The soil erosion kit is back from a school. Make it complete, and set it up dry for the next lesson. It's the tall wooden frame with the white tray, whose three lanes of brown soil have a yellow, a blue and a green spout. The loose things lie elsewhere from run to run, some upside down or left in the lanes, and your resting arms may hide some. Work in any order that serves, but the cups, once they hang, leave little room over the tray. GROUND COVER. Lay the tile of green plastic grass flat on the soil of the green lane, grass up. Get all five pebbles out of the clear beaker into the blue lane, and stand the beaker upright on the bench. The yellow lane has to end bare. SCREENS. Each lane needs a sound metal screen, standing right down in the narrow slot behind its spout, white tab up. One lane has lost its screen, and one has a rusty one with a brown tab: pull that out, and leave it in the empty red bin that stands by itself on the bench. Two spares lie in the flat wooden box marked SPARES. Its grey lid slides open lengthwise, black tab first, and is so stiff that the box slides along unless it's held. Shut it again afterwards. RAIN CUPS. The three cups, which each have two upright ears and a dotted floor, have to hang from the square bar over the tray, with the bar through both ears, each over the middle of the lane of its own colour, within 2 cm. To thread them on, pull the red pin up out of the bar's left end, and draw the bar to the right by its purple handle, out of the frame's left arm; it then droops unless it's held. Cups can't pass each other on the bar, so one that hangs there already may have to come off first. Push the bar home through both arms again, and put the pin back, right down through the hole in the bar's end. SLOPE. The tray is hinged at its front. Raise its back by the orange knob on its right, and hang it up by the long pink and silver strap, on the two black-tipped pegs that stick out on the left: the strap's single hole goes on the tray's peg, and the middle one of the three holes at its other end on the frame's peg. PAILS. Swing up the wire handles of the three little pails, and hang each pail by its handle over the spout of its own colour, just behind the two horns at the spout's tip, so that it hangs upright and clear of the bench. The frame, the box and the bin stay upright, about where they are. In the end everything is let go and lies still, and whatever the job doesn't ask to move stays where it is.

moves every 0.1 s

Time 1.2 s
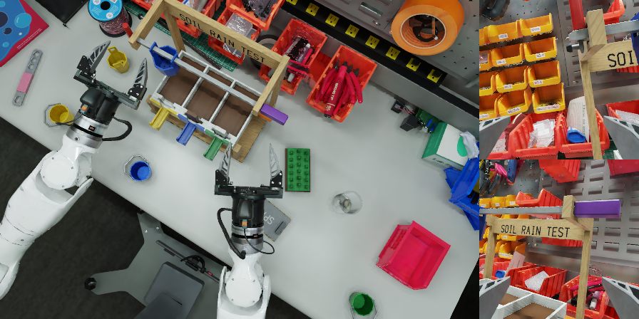C580 R509679292501475597599490496082e497714144 L440677344546482587589516457081e357704219

R499496500497502501500
R499492501494504502500
R495477501487508503495
R494469501481512504495
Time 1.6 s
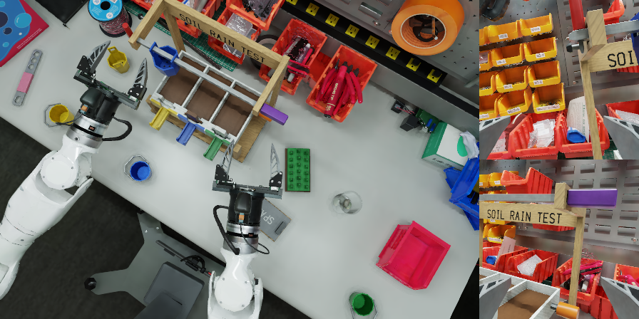C580 R510678292513494599599492487079e496713149 L440677344546482587589516457081e357704219

R486451501481513505493
R483450503480514506495
R466449508480514508486
R450451513482514508488e524415582
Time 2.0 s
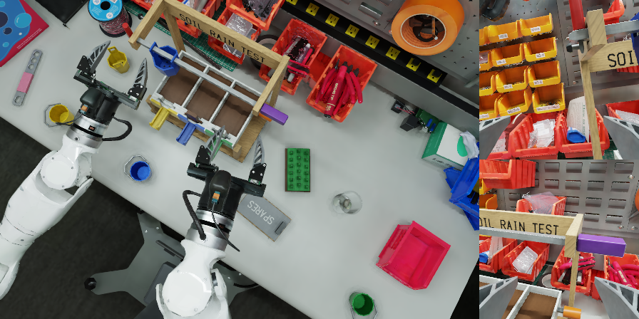C580 R503662294528518594596499472066e491704173 L440677344546482587589516457081e357704219

R444492514477516506482e501428571
R428514516476516505487e470440566
R420538515478513505488e457458551
R420553513482510504493e454475534
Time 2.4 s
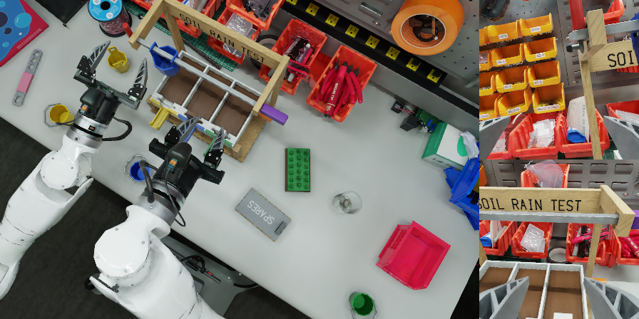C580 R483669299539540583590501457047e486690188 L440677344546482587589516457081e357704219

R440550510489505502500e465490516
R467543507493504503500
R486530504496504503500
R490521502497502502500
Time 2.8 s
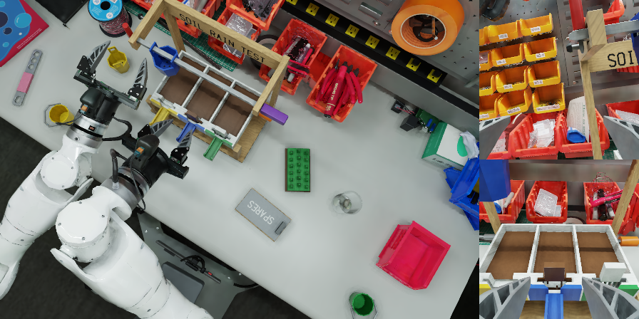C580 R470683302542548577588500452045e476689192 L440677344546482587589516457081e357704219

R496509501
R498503500
hold
hold
R503505506
